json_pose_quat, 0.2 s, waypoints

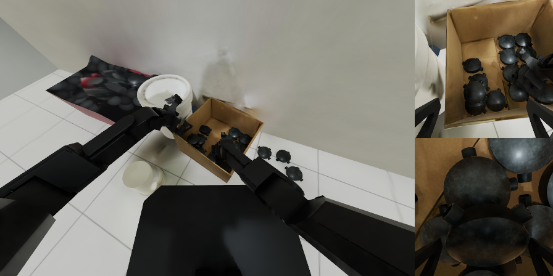R 521 -66 93, 15 -1 -99, 0 -100 1, 99. L 568 141 372, 50 -50 -70, -72 -70 -1, 99. Base. Camera 220 25 797, 51 1 -86, -1 -100 -1
{"right": {"position": [0.521, -0.066, 0.093], "rotation": [0.004, 0.997, -0.001, 0.074], "gripper": 0.099}, "left": {"position": [0.568, 0.141, 0.372], "rotation": [0.144, 0.849, -0.362, 0.357], "gripper": 0.099}, "base": [0.000, 0.000, 0.000]}

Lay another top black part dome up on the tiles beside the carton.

{"right": {"position": [0.522, -0.068, 0.082], "rotation": [0.007, 0.997, -0.002, 0.071], "gripper": 0.100}, "left": {"rotation": [0.143, 0.849, -0.362, 0.358], "gripper": 0.100}}
